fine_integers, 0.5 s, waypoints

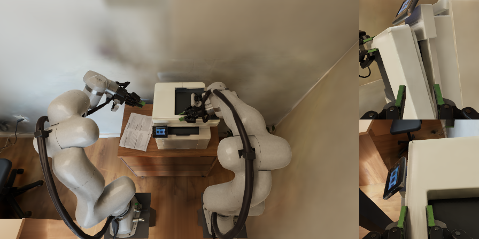R 474 -52 348, -7 86 -50, 99 0 -15, 28. L 559 191 352, -22 -82 -52, 13 51 -85, 41. Camera -85 -31 1348, 48 -1 -88, 0 -100 1
47356,-5248,34785,-16154,-14837,-7760,2819,55866,19107,35154,-3381,-26151,14606,4078

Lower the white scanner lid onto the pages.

47339,-6084,38094,-16138,-14883,-7806,5544,55866,19110,35153,-3363,-26163,14595,4006
